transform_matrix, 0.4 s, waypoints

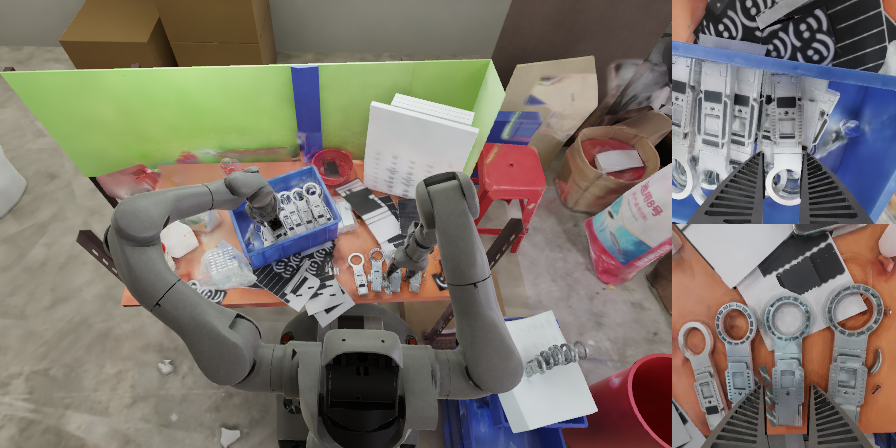R 414 -149 31, 0 19 -98, -11 -98 -19, 49. L 564 284 133, 34 7 -94, -55 82 -14, 43. Camera -171 36 1246, 54 2 -84, 3 -100 0
right matrix: 0.994 -0.111 0.000 0.414 -0.109 -0.975 0.193 -0.149 -0.022 -0.191 -0.981 0.031; gripper: 0.049
left matrix: -0.762 -0.551 0.341 0.564 -0.563 0.823 0.071 0.284 -0.320 -0.137 -0.938 0.133; gripper: 0.043

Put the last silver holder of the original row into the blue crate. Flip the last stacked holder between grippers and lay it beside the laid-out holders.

right matrix: 0.993 -0.117 0.000 0.415 -0.115 -0.974 0.197 -0.150 -0.023 -0.196 -0.980 0.059; gripper: 0.051
left matrix: -0.762 -0.550 0.343 0.565 -0.561 0.824 0.075 0.284 -0.324 -0.136 -0.936 0.153; gripper: 0.044
